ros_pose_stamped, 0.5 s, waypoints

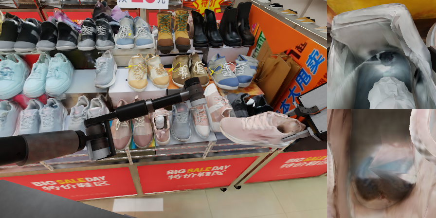R 530 -312 228, -2 51 -86, 100 3 0, 74. L 720 50 78, 52 14 -84, 27 -96 1, 75. Base. Head 13 47. Camera 139 16 638, 67 13 -73, 23 -97 3
right_pose: {position: {x: 0.5296, y: -0.3118, z: 0.2280}, orientation: {x: -0.671, y: -0.694, z: -0.182, w: 0.190}}
right_gripper: {position: 0.0736}
left_pose: {position: {x: 0.7203, y: 0.0499, z: 0.0782}, orientation: {x: -0.951, y: -0.132, z: -0.277, w: 0.036}}
left_gripper: {position: 0.0750}
base: {forward: 0.0000, left: 0.0000, turn_left: 0.000}
head: {pan: 0.220, tilt: 0.813}

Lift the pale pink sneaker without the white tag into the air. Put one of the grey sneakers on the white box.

right_pose: {position: {x: 0.5295, y: -0.3109, z: 0.2281}, orientation: {x: -0.672, y: -0.693, z: -0.181, w: 0.190}}
right_gripper: {position: 0.0333}
left_pose: {position: {x: 0.7196, y: 0.0507, z: 0.0781}, orientation: {x: -0.951, y: -0.133, z: -0.278, w: 0.035}}
left_gripper: {position: 0.0820}
base: {forward: 0.0000, left: 0.0000, turn_left: 0.001}
head: {pan: 0.219, tilt: 0.814}
